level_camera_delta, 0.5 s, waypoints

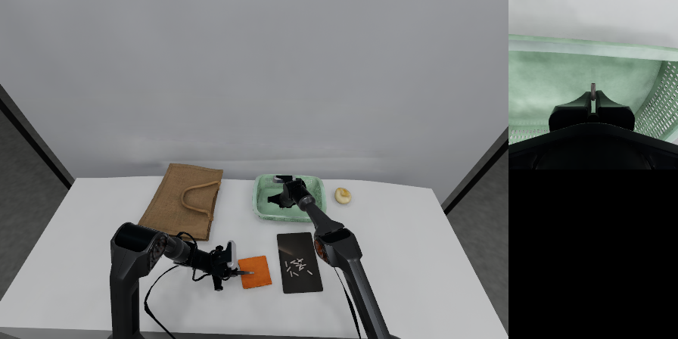R 100 935 654, -12 93 35, -99 -11 -4, 4. L -89 941 373, 62 78 7, -6 -4 100, 12. Camera 989, -1 74 67, 100 2 0

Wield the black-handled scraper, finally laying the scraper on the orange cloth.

R500501499500500499512 L500500500500500500488
